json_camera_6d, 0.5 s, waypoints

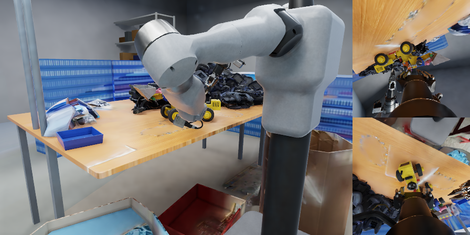R 148 -125 1217, -46 81 37, -38 20 -90, 63. L 13 -100 1057, -14 -23 96, -91 -35 -21, 22. Camera 295, 0 -97 -23
{"right": {"position": [0.148, -0.125, 1.217], "rotation": [0.804, 0.557, -0.209, -0.376, 0.203, -0.904], "gripper": 0.063}, "left": {"position": [0.013, -0.100, 1.057], "rotation": [-0.390, 0.907, 0.158, -0.910, -0.354, -0.214], "gripper": 0.022}}

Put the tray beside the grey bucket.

{"right": {"position": [0.158, -0.154, 1.205], "rotation": [0.805, 0.556, -0.207, -0.374, 0.205, -0.904], "gripper": 0.064}, "left": {"position": [-0.098, -0.053, 0.991], "rotation": [-0.120, 0.983, -0.137, -0.926, -0.160, -0.342], "gripper": 0.021}}
